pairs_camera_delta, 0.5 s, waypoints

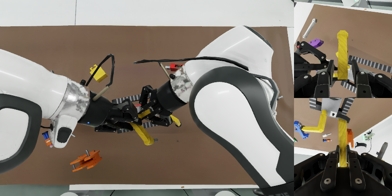R -17 56 480, -61 46 65, 52 84 -11, 17. L -38 76 438, 65 36 67, -74 51 44, 34. Camera 748, 0 -11 -99

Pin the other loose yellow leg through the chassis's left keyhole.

R: rotation rx=+0.0 ry=+0.0 rz=+0.1 grip=-17 | L: position x=+0 y=+1 z=+1 rotation rx=-0.1 ry=+0.0 rz=+0.0 grip=-34
